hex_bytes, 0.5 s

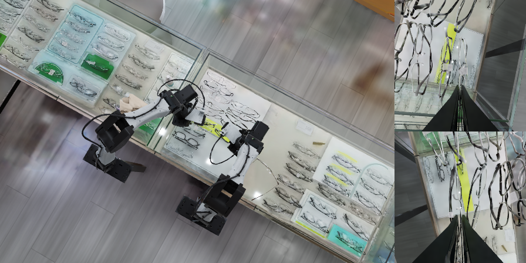R 154 1475 155, -25 94 22, 65 0 76, 8. L -33 1469 237, 35 90 -25, -26 -16 -95, 5. Camera 1522, 0 99 13, 100 0 0

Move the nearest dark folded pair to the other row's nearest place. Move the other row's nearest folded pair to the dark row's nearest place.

5F38C16037BE7F38AFF82B4885B8657577CA996FFF
